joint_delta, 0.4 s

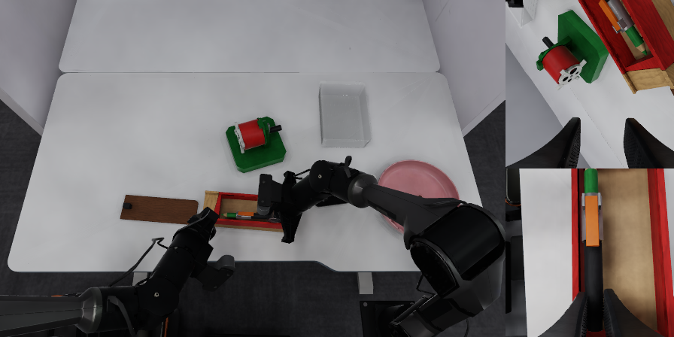R joints 34 104 -53 38 38 -80, 232 -48 77, -7 45 -89, 99 -7 -11, 11. L joints -79 74 -28 72 50 0, 193 96 179, 77 -22 -60, -39 57 -72, 30. Camera -4 -4 876, 41 0 -91, 0 -100 0

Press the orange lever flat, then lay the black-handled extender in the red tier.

R501526511525466464489 L500500500500500500499
